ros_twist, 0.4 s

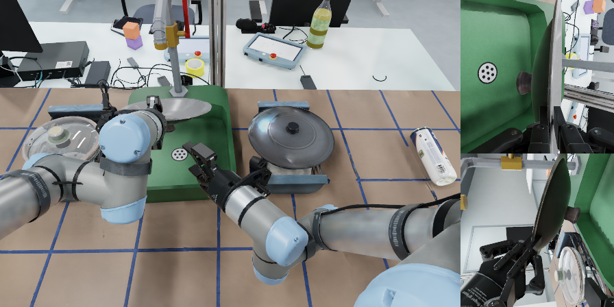R 418 63 308, 76 62 -18, -14 -11 -98, 70. L 547 148 298, 77 0 -64, 64 1 77, 8. Camera -11 -5 869, 62 -4 -79, -2 -100 3

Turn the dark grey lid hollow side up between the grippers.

right_twist: {linear: {x: 0.000, y: 0.000, z: 0.000}, angular: {x: 0.00, y: 0.00, z: 0.00}}
right_gripper: {position: 0.070}
left_twist: {linear: {x: -0.012, y: -0.002, z: 0.067}, angular: {x: -0.14, y: 0.79, z: 0.42}}
left_gripper: {position: 0.000}
